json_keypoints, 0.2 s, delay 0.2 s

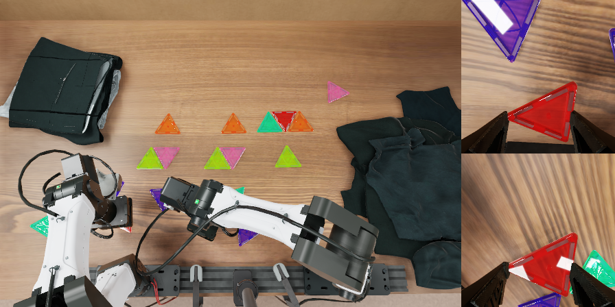R 150 78 35, 3 5 -100, 90 -43 1, 62. L 145 306 51, -3 -2 -100, 12 -99 1, 62. Camera 26 28 899, 32 0 -95, -1 -100 0
{"right": {"points": [145.5, 71.3, 154.6, 112.5, 95.2, 34.5, 186.5, 60.2, 35.1]}, "left": {"points": [148.9, 307.6, 170.8, 149.6, 264.9, 51.5, 140.0, 346.2, 50.4]}}

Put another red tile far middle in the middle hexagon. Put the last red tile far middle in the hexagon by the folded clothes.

{"right": {"points": [198.4, 73.5, 174.2, 167.4, 100.1, 55.0, 239.6, 75.2, 55.2]}, "left": {"points": [200.3, 298.3, 175.9, 215.1, 262.1, 56.2, 183.3, 331.4, 55.7]}}
